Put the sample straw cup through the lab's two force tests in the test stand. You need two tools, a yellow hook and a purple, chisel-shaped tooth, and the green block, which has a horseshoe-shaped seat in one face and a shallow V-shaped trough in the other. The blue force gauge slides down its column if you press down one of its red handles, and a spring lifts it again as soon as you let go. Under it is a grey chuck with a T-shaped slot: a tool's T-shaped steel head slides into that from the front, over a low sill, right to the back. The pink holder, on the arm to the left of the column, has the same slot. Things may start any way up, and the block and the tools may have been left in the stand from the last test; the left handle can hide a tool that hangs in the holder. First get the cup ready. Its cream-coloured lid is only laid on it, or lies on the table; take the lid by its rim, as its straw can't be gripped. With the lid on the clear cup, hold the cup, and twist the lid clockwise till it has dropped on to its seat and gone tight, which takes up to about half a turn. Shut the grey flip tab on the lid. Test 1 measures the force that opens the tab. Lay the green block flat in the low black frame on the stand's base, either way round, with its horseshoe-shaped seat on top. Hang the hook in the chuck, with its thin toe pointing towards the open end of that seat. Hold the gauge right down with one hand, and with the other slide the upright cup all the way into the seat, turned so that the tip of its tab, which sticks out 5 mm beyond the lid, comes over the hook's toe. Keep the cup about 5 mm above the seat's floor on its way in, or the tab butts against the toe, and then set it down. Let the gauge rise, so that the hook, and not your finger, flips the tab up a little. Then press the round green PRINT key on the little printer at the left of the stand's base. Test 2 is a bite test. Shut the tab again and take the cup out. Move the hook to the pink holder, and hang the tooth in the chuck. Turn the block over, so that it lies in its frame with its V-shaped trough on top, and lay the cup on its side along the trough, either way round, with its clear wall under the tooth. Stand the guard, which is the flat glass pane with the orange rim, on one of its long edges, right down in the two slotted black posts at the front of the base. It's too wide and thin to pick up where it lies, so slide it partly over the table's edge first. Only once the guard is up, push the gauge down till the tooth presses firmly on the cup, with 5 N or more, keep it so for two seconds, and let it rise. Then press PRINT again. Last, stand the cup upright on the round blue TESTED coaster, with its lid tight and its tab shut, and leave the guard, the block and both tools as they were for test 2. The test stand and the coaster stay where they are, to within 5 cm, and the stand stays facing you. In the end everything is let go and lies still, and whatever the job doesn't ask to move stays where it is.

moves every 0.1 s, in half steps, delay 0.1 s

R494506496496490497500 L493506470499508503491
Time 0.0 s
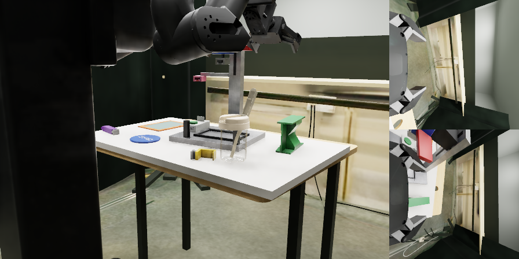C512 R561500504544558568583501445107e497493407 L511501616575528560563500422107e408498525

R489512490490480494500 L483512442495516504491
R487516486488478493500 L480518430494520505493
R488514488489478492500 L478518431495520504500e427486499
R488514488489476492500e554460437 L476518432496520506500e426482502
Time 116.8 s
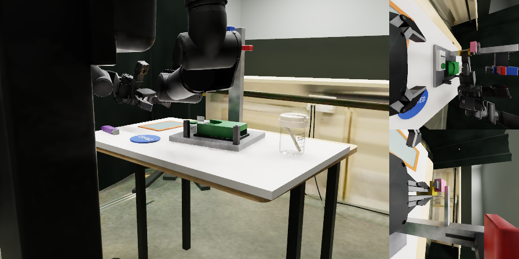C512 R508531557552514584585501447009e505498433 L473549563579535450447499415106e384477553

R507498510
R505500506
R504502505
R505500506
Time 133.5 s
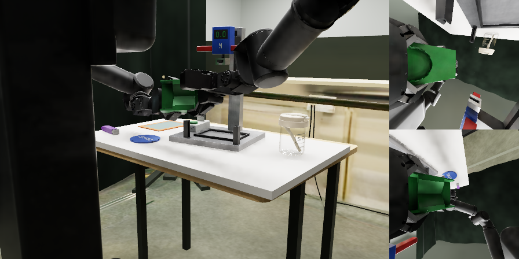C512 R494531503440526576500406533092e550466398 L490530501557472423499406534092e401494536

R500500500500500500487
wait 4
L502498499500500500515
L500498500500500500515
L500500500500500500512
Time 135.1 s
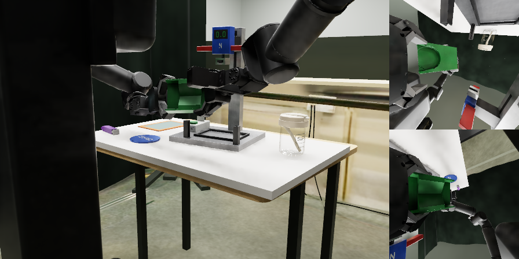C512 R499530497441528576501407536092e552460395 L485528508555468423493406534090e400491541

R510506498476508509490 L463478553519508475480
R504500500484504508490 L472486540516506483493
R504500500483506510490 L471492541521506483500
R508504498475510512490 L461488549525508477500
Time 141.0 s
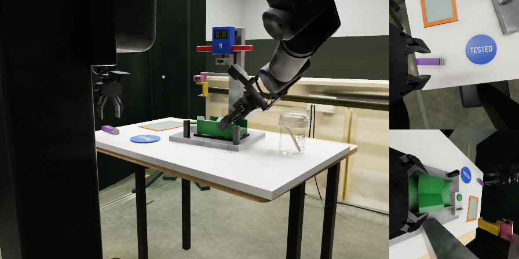C512 R524559523440570538553500585092e549480427 L422557555498600498423497437060e363444560

hold
hold
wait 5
R499500498 L502520504501500497500
R497502499 L504538505
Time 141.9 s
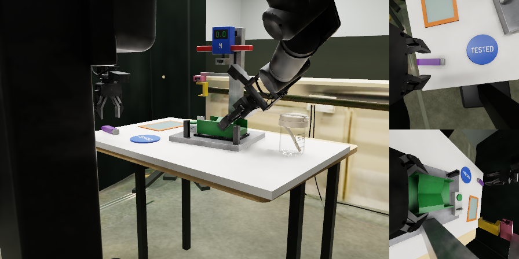C512 R524559523440570538553500585092e549480427 L422559556499600499422498437060e364445560

R497502499 L501534502
R497504499 L500528500
R499506498 L500524504502500499500
R498506496 L502522504
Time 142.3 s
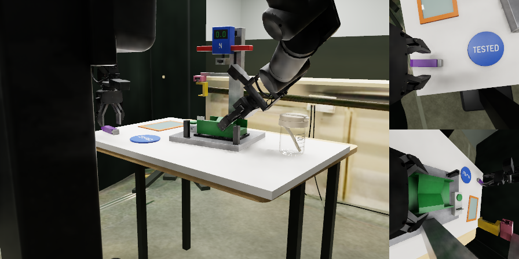C512 R524559523439570538553500585092e549480427 L422565557499600499422499437060e364450559

R498506496 L502518504
R498506496 L501514502
R499506498 L502510504
R497510499 L501508502502500499460
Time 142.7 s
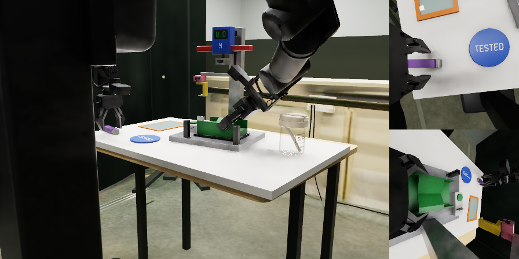C512 R524560523439570538553500585092e549480427 L422568557499600499422499437060e365452558

R497512499 L501506502502500499460
R499516498 L500504500500500500461
R501518497 L500502500500498500479
R502516499 L500500500500500500487
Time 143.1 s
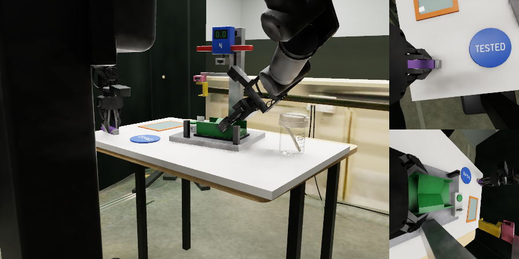C512 R524560523438569538552500585092e548480427 L423569557500600500422500437024e365453558

R504516498 L500500500500500500486
R504516498 L500500500500500500486
R503516496
R503516496
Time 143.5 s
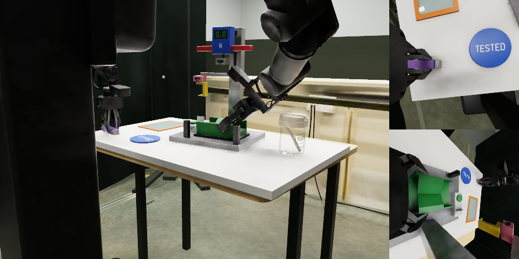C512 R524560523438569538552499585092e548481428 L423569557500600500422500437024e365452558

R503516496
R503516496
R503516496
R503516496
R503516496
R503516496
R503516496
R503516496
R503516496
R503516496
R503510496499502498490 L500490500
R503506496 L500480500
R503500496498502501490 L500474500
R501496497 L500474500
R501496497 L500474500
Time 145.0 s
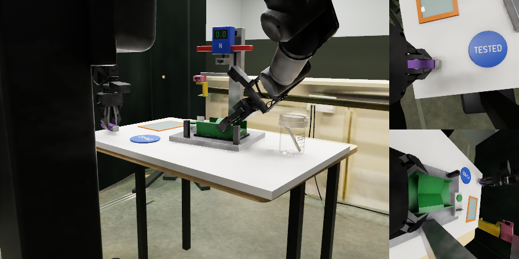C512 R524560523438568538552500585092e548481427 L423566557500600500422500437024e364450558

L500474500
R502502495 L500474500
R502502495 L499478498
R503504496 L500482500
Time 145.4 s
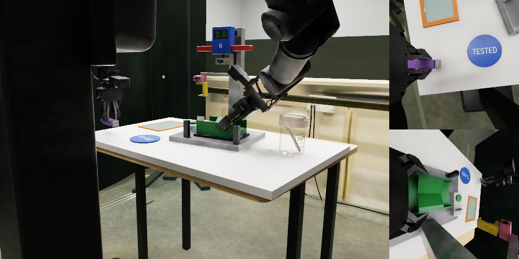C512 R524559523438568538552500585092e548480427 L423561557500600500422500437024e364446560

R503506496 L500490500
R503510496 L500496500
R499510498
R499510498
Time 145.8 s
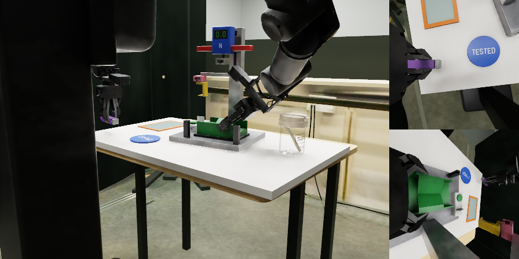C512 R524560523438568538553500585092e548480427 L422560557500600500422500437024e364445560

R499514498
R501518497
R501510497
R500506500
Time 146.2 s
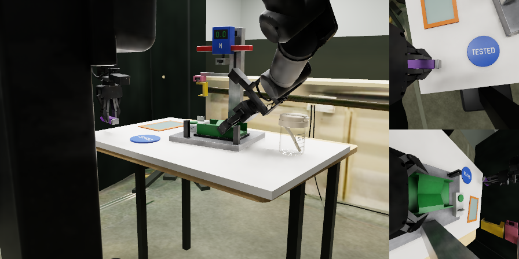C512 R524562523438568538553500585092e548481428 L423559557500600500422500437024e363445560

R499506498
R501506497
R501506497
R501506497
R501506497
R501506497
R501506497
R501506497
R501506497
R501506497
R501506497
R501502497500500500516
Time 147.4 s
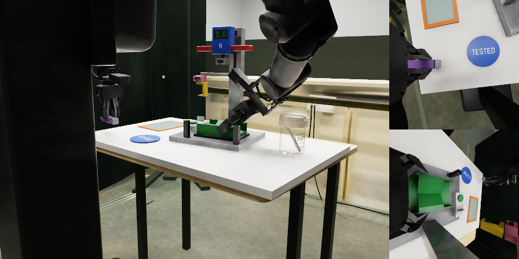C512 R524562523438568538553500585092e547481428 L423559557500600500422500437024e363445560

R501500497500500500516
R501500497500500500513
R501500497500500500505
R507482492 L525488488491498491490
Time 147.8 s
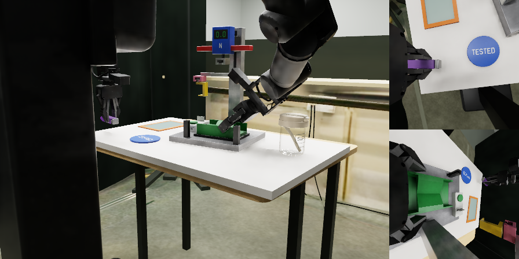C512 R524562523438568539552500585107e548481428 L423559557500600500422500437024e364445560

R515466489 L551476476482496482490
R516470488 L552476484487496482490
R515480489 L552474484489496481490
R515486489 L560472476483496477490
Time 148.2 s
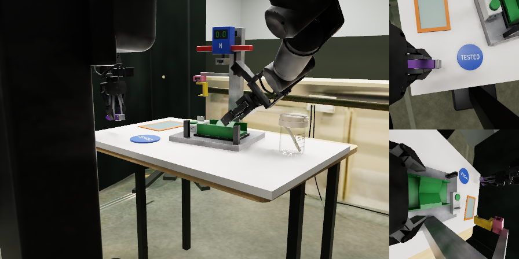C512 R526555522437567539552499585107e550478425 L432555551512599488425501434024e364442561

R513492490 L551476482487498482490
R529492482 L549476488490496483490
R545492474 L560472476483496479490
R547494478 L551476482486496480490
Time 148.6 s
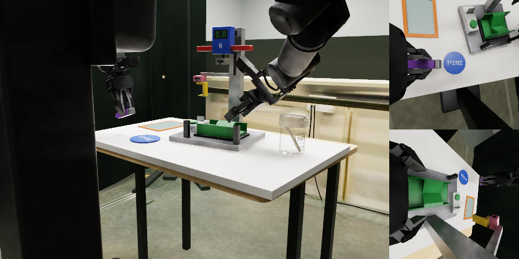C512 R530553520437567539552499585107e552477423 L441550547524595478427503432024e364441562

R544492468495492498494 L550478485487496482490
R548488457490484498494 L557474480483496479490
R548490462492488497495 L551476482487496482490
R537490460492484497500 L550478483487496482490
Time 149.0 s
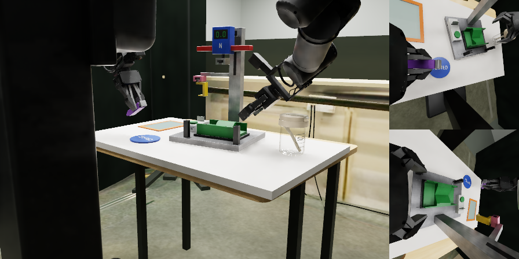C512 R539550514435569532546502589102e555473423 L452545542537587469429505430024e364443562

R534488451488476494500 L560474476483494477490
R531490459490480494500 L552478484487494482490
R531490463495488485500 L550478483485496483490
R533492458497488475500 L560472476483496477490
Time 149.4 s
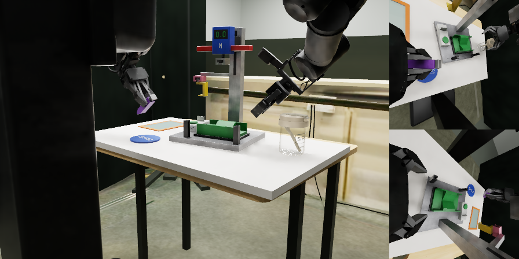C512 R545547506434573520534505594101e558470422 L462540537549577461432506427024e365447561

R528492465496490478500 L549478481487496482490
R521492470498494477500 L551478482485496483490
R523492469501496471500 L560472478483494479490
R519494471500498476500 L550476480487496482490
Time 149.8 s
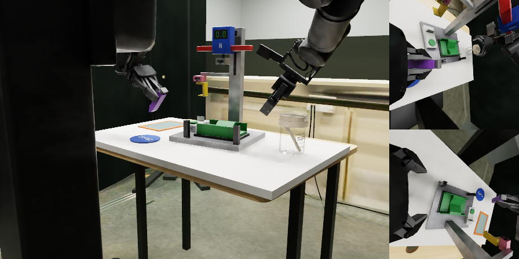C512 R551544500450585516528498596101e561463415 L474534531562563453436506424024e367454559

R517496474500500476500 L550476480484496481490
R519496475504500471500 L558474477481494478490
R515496475502500477500 L550478480485496483490
R513496476502500477500 L550478479485496483490
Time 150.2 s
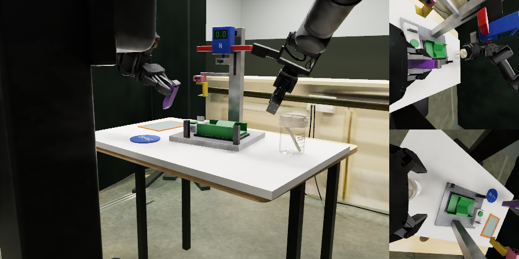C512 R555543496464592518527491596101e562457409 L483530527570550449438506422024e370461556

R518496478504502471500 L557472475483494479490
R514498478502502477500 L550476479485496483490
R509498478500500476500 L550476479484496481490e522550467
R516498477500500471500 L557472475483494477490e529556462
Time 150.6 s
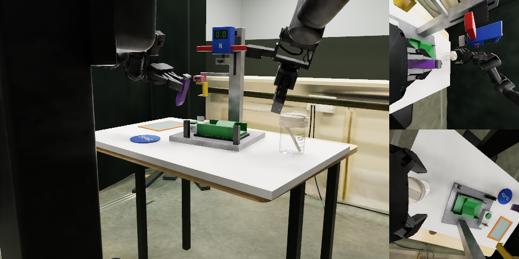C512 R559542493485596522524482595101e562452403 L494524521577532446441505419024e374471551

R508498480500500478500 L549478477485496483490
R510498480500500478500 L548480479483496484490
R515498480500500471500 L558472477482494480490
R511500481498502477500e491502486 L549478477485496483490
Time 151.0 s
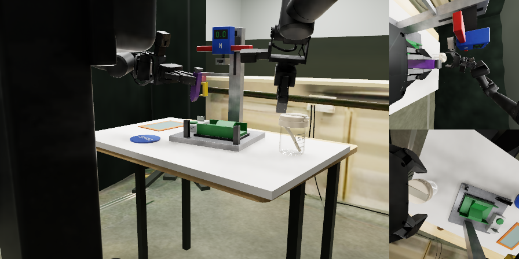C512 R562540491501597523521477595101e561450400 L504519517582517445444502417024e379480546

R507500483496500478500 L542480482488498484490
R512500488497500475500 L541482487489496485490
R506502488497500479500 L539484488490496487490
R499504489496500491500 L522492496495498494490
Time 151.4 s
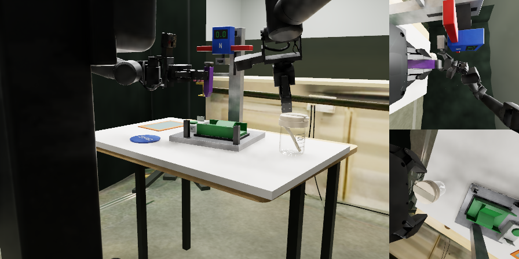C512 R565540489519596522516475596101e560451399 L512515513584503446446501416024e386487540

R503504492490500483500 L515496504496500497490
R511502495484498470500 L515496508496500497490
R498508501483498479500 L517498512
R500508500485500487500 L514500515
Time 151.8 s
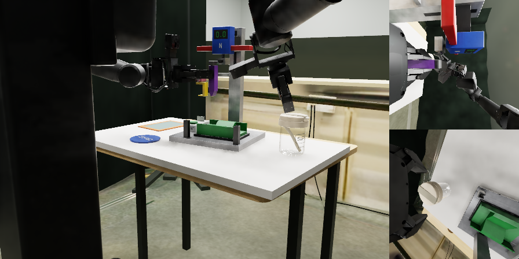C512 R566540488533593514511481598101e559456402 L515515514585499447447499415024e389489539

R505506502488500488500 L512498516
R503506501490500489500 L511498515
R502504499492500493500 L510498511
R503506501485500487500 L505498506
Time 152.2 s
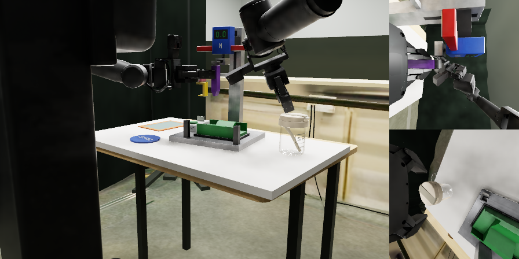C512 R567541489541591507509489599101e558462407 L517515516585499447447499415024e391489539

R507508506477498480500 L504498503
R499510507482498486500
R501504502493500494500
hold
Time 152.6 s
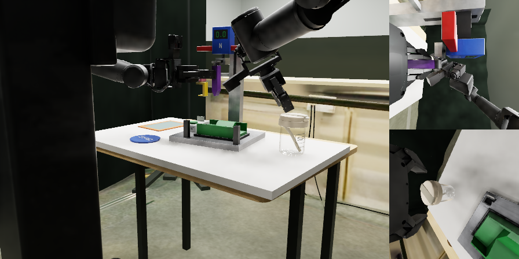C512 R568542490550587497507499600101e557467413 L517515517585499447447500415024e392489540

R500502496
R500502496
R500502496
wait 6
L501500502
L504500503
L505500502502500499490
L505498502
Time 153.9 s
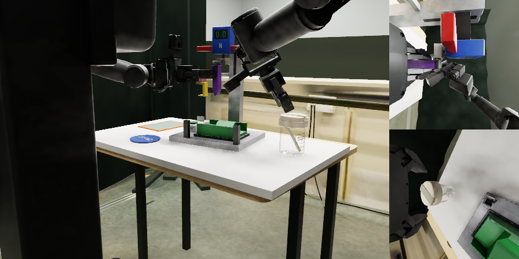C512 R568542489550587496507500600101e557467413 L518515517585499447447500415024e392490540

L504500505
L506500508
L507502510
L508500512
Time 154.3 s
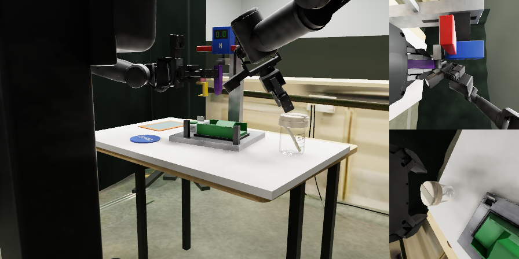C512 R568542489550587496507500600101e557467413 L519514518585499447447501415024e393490540

L503500507
L502500504
hold
hold
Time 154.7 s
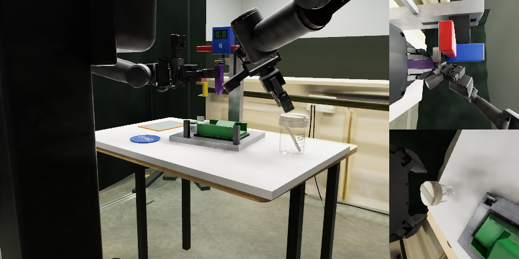C512 R568542489550587496507500600101e557467413 L520514519585499447447501415024e394490540

R511518499 L504502509
R517532499 L507502514
R512530497 L507500514
R508524498 L507500510
R506522499500500500500 L505500511
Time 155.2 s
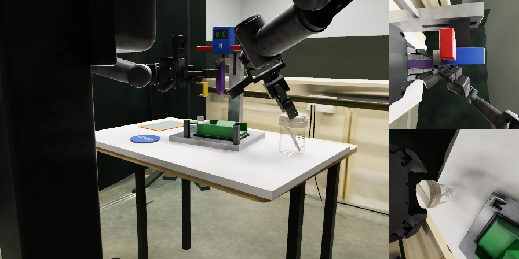C512 R571547489550586496508500600101e557468413 L521514521585499447447501415024e395490541

R504520500 L505500511
R504516503 L504500509
R505514502 L503500507
R503512501 L503500507
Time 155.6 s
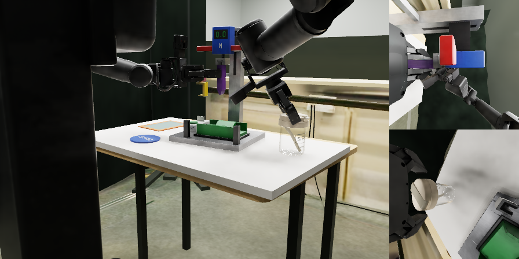C512 R573550488551586496509500600101e556468414 L522514522585499447447501415024e396490541

R501510502499500503467 L503500507
R499508503499500503467 L504502509
R498502505500500500475 L504502509
R498502505500498500486 L504502509
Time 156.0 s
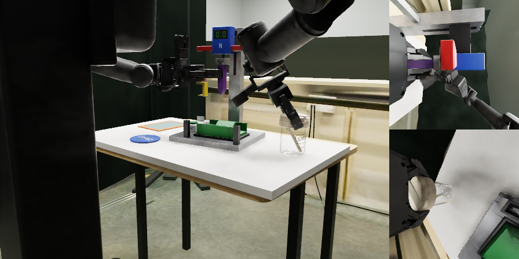C512 R574552488550586495509500600084e556469414 L523515524585499447447500415024e397490541

R498502505501498502486 L503500507
R498500505501498502486 L502500504
R497500504
R497500504
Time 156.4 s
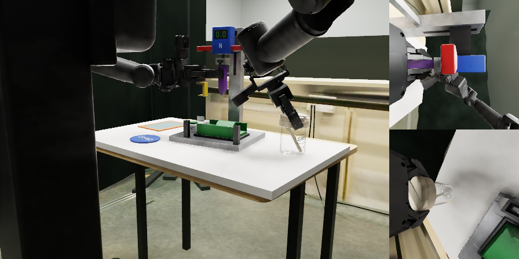C512 R574552488550586495509500600084e556469414 L523515524585499447447501415024e398490542

R497500504
R497500504
R497500504
R497500504
R497500504
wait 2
R497476504 L499498503500500500524
R497452504502502504490 L499500503500500500524
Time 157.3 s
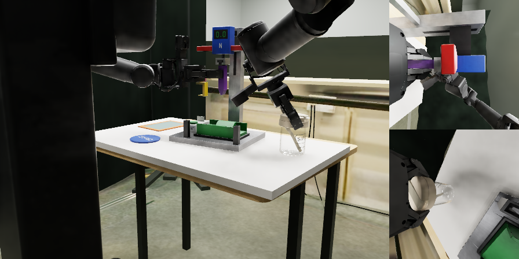C512 R572551488549587495508501600084e557468414 L523515524585499447447501415027e398490542

R504456505505504506490 L498500501500500500519
R504474505506504508490 L498502496500500500505
R496488506507506519490 L479502508
R494492510509508529490 L460504519
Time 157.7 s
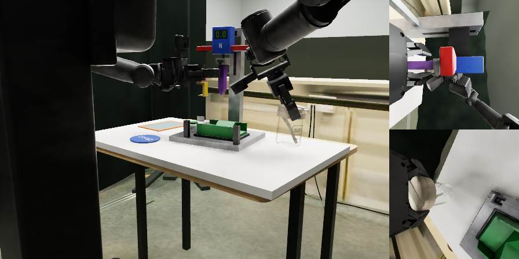C512 R570546489539592497511498599084e558465412 L522514526585498447447501415046e396489542

R497492512512510530490 L446510530500500504513
R497492512512510530490 L439512531500498504513
R503494505506506517490 L460510519502498504509
R508496503504506514490 L465524514502492510500
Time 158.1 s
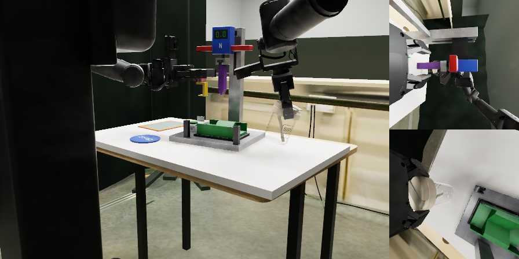C512 R568545492520598503517494598084e560461410 L512516532586500449449501414058e388486544

R497500504508506521490 L459536522503486516500
R503496505508508521490 L451548523503486521500
R502498504506508522490 L451546523502484519500
R499498507508508523490 L449548524503482521500
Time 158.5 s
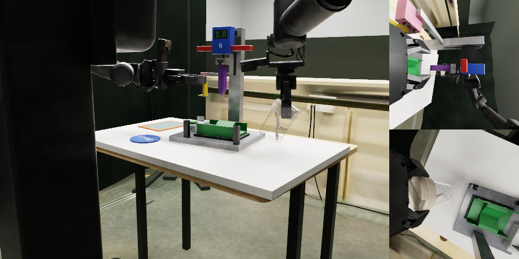C512 R566545493504600507522492597084e560460409 L505522538590510458458498409058e382482545

R502498504507506519490 L452546521503484521500
R502498504507506519490 L455544521503486521500
R500498504507508523490 L451546523503484521500
R502500504506508522490 L453544522502484519500
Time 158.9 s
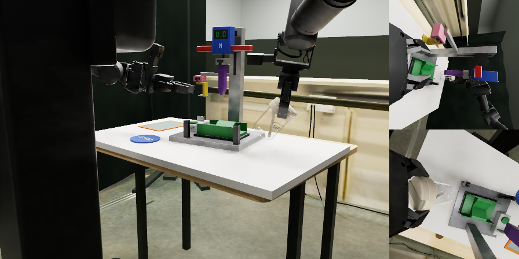C512 R563545495487598513527491596084e560459408 L496531544593524471471495404058e374476545

R503500505508508521490 L456546523503482521500
R494500507508508525490 L456548530502480523500
R498500505506506522490 L463538524500486520500
R497500508507508523490 L470536530500484520500e484490494
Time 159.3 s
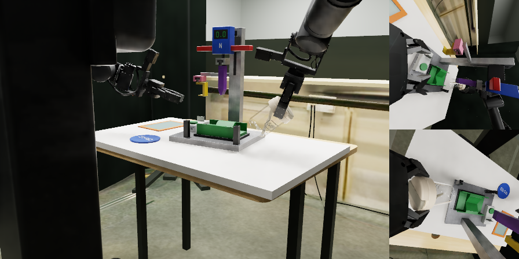C512 R561545496471594519533491594084e560459408 L488540551591538484485494401058e369472546

R494500510509510529490 L472542540502476523500e488492494
R498502505507506519490 L481528525501484515500
R498502505506506522490 L489526528500486518500
R489498510510508531490 L489536547500476524500
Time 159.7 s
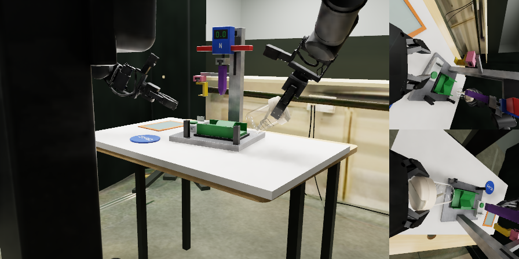C512 R559544499453584527540493592084e559463411 L483548559585552499502494400058e368470546

R492502511511510532490 L499530558500472524500
R491504509510510535490 L506528559499472525500
R491502509510510535490 L517522563500474522500
R491502509509510533490 L522518565500474522500
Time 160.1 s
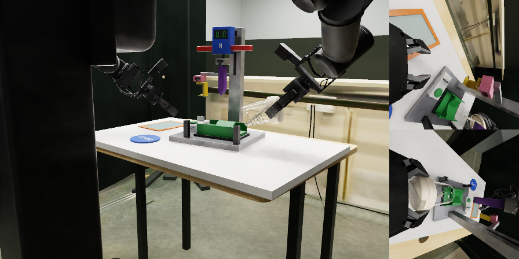C512 R555544501436567537547496588084e557468415 L483555573573567515524497403058e372473547

R496504506505506520490 L516510539500484513500
R491506509503506516490 L517508541499484512500
R483502515506506522490 L511522555496474520500
R485504511505504515490 L514510544499482512500
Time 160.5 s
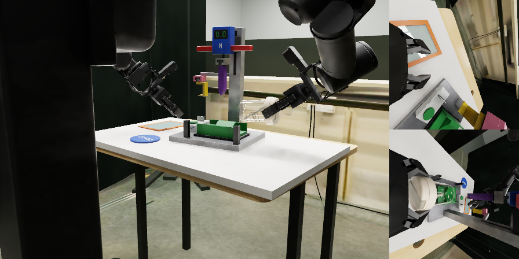C512 R553544504427554543551500586084e554473419 L485559583560576525540499408058e379478548

R478510515503502505490 L515508546498482510500
R469510524502502504490 L508520558496476515500
R467510520 L513508551498480510500
R463512520 L511506555495480509500
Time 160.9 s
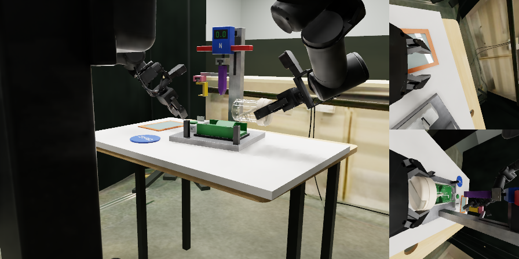C512 R548546507426550546553500585084e552476422 L487561592551580531551501414058e388482549

R457512525 L507512561493474508500
R457508525 L509506560496476506500e552518502
R465506519 L504506556494480505500
R469504515e487512500 L503506554493480503500
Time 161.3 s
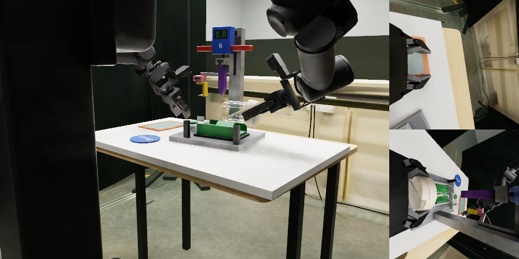C512 R540548512426550546553500585084e550478423 L488563603541584535564500424058e397485550

R471502514e487512500 L503502552495480503500
R477500513 L505504538495484503500
R490502507 L501502521498492501500
R487502506 L501500506
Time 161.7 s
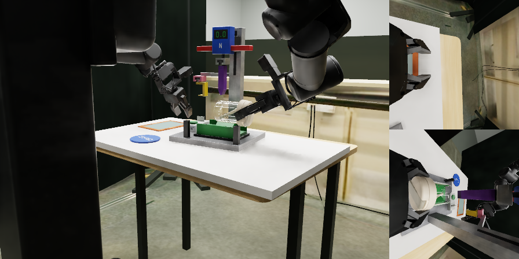C512 R535548515426550545552500585084e548480423 L489564613535586537574499432058e405486552

R486504507 L498502496
R482502509 L498504496
R486504507 L498504496
R487502506 L498504496
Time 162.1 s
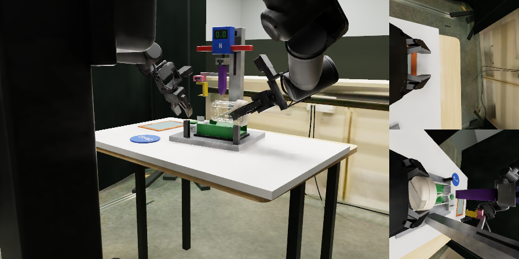C512 R532548517426550546553500585084e547480423 L489563613535586537574499433058e405486552

R488502503 L498504496
R488502503 L498504496
R488504503 L498502496
R492504502
